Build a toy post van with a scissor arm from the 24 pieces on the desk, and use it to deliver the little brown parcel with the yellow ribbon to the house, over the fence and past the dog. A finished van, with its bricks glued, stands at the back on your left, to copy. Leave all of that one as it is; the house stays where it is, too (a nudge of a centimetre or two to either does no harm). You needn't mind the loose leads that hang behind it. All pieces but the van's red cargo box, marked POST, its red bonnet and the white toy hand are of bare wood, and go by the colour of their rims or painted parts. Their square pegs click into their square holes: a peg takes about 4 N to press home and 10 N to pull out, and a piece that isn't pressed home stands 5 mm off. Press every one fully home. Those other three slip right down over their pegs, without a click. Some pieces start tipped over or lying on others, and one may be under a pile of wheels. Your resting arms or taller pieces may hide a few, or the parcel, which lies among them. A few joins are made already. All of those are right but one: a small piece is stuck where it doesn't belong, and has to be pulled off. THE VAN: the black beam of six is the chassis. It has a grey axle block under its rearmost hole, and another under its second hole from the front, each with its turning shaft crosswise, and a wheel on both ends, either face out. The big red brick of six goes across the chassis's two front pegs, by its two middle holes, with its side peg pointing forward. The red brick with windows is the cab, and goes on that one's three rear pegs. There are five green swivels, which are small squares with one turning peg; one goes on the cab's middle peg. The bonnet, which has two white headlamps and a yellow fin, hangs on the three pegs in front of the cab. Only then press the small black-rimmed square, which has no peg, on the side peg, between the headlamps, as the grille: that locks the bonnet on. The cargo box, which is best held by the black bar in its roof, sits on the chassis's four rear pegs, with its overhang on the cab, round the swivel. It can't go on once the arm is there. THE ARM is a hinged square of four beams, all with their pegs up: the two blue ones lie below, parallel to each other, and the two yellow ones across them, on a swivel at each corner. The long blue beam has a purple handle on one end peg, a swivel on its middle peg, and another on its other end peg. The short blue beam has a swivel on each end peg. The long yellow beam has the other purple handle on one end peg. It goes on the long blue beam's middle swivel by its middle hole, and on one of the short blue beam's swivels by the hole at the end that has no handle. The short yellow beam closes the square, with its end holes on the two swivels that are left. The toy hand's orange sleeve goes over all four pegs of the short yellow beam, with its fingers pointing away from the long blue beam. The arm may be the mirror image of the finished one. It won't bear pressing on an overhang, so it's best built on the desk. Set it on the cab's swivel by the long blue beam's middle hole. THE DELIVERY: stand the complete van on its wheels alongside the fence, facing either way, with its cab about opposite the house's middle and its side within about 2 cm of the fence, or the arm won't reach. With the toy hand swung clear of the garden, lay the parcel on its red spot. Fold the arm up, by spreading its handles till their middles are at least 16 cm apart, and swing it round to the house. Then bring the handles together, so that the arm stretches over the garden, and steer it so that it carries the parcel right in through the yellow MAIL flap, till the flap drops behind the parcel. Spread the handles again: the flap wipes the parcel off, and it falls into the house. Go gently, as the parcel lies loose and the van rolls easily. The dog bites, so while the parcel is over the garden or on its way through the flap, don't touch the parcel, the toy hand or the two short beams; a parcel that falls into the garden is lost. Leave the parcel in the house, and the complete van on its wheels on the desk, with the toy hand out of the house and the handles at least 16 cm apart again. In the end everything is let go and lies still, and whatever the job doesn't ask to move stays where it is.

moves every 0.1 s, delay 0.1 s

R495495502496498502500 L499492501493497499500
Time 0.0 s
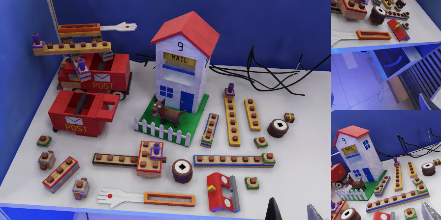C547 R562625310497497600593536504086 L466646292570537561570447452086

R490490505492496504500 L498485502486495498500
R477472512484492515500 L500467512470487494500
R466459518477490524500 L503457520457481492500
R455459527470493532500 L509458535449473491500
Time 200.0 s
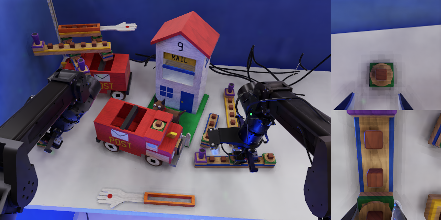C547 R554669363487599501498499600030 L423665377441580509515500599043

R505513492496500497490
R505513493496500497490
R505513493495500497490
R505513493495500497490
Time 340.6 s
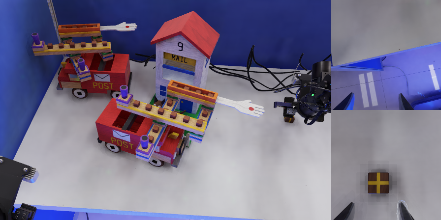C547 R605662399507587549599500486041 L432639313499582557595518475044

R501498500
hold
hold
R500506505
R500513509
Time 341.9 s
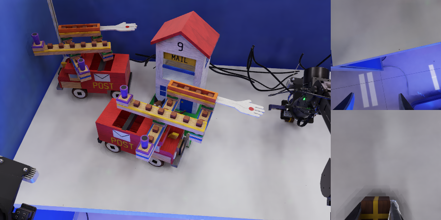C547 R606671406508586550599499485025 L432639313499582557595518475044

R499504499499500500476
R499504498499500500476
R500504499
R500502499
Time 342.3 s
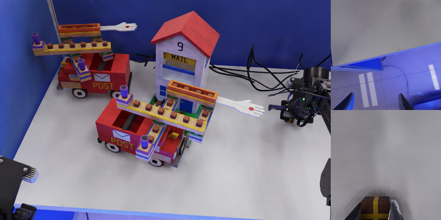C547 R606672406508586550599499485025 L432639313499582557595518475044

R500502499
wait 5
R500492499
R500483499
R499461494
R498442491
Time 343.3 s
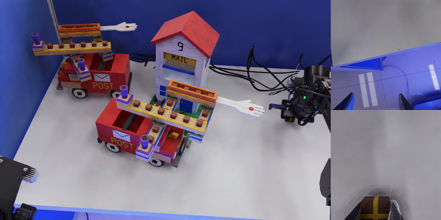C547 R606669405508587548599499485025 L432639313499582557595518475044

R497428481
R496420475
R493423468
R490429464
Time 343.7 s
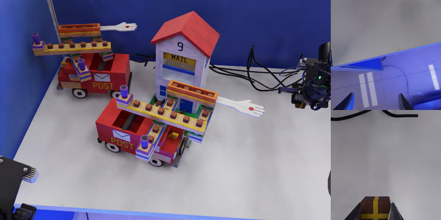C547 R604645398508587549599499485025 L432639313499582557595518475044

R480436461500499500490
R470440461
R451453466500497501490
R439465471500496501490
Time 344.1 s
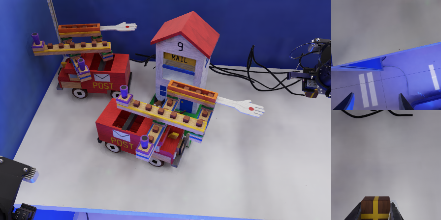C547 R596622384507587549599499486025 L432639313499582557595518475044

R431481478500495500490
R429490483501495500490
R437495486503496500490
R446495488504497501490
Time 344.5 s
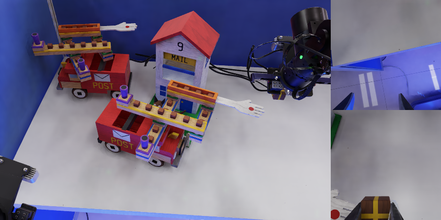C547 R569618375503588547600499495025 L432639313499582557595518475044

R468497493504499500490
R485501497504501500490
R498500500503502500490
R501494502503501500490
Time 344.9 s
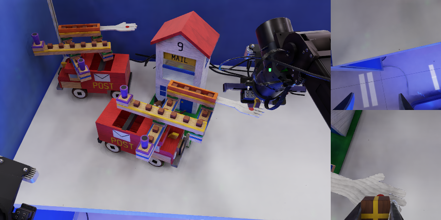C547 R557620372502588547600499497025 L432639313499582557595518475044

R500491503503500500490
R500491502503500500490
R500493501
R500494501
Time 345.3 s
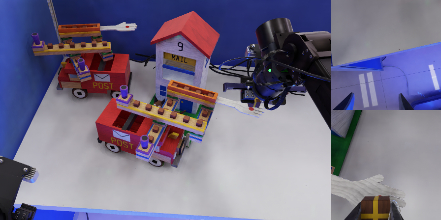C547 R557620372502588548600500497025 L432639313499582557595518475044

R500494501
R500496501
R500497501
R500498501
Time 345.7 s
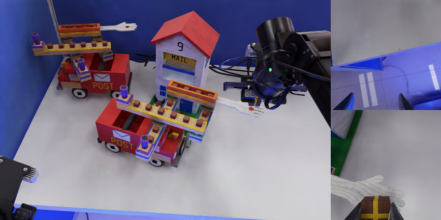C547 R557619372502587549600500497025 L432639313499582557595518475044

hold
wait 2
R501506500500500501490
R501513501499500502490
R501515501
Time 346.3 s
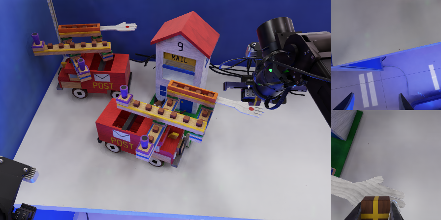C547 R557619372502587550600500497025 L432639313499582557595518475044

R500514501
R500508500
R500503500
hold
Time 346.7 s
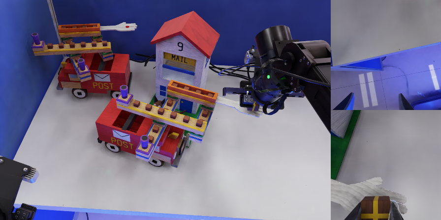C547 R557623373502587549600500496025 L432639313499582557595518475044

hold
R500502500
R500502500
R500502499
hold
